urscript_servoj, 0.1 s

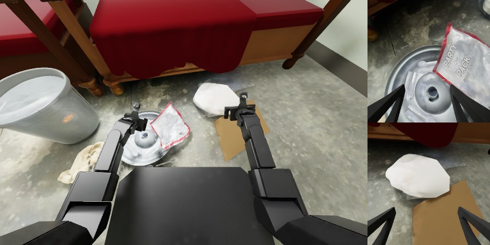R joints -5 8 1 -86 0 1 34, 603 -264 295, 84 -7 -54, 1 -99 14, 99. L joints 3 -15 -3 82 3 -13 -40, 563 271 238, 69 -4 -73, -25 -95 -18, 71. Torso joints 300. Base. Camera 218 25 815, 49 -1 -87, 0 -100 1
servoj([-0.0885, 0.1464, 0.0098, -1.5029, -0.0069, 0.0105, 0.5984]) # right
rq_move(2) # right
servoj([0.0574, -0.2600, -0.0442, 1.4384, 0.0581, -0.2245, -0.7043]) # left
rq_move(75) # left
set_torso([0.300])
set_base([0.000, 0.000, 0.0000])

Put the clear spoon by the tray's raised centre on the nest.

servoj([0.0574, -0.3004, -0.0798, 1.3974, 0.0763, -0.3094, -0.7258]) # left
rq_move(115) # left
